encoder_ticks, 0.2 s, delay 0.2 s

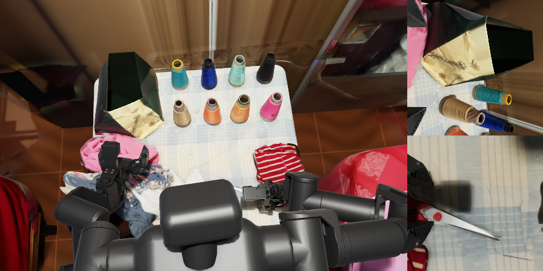R joints -8 -75 62 -140 -4 53 27, 176 -227 15, 1 21 -98, 100 -4 0, 54. L joints 23 17 16 -160 47 80 20, 363 223 230, 78 -12 -62, -16 -99 0, 108. Camera 27 -20 1331, 30 -1 -95, -7 -100 -1
1960,1191,2756,458,2000,2648,2356,54,2310,2246,2232,229,2586,2959,2275,108

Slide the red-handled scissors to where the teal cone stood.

1959,1184,2751,467,1995,2635,2359,54,2310,2246,2232,229,2586,2959,2275,108
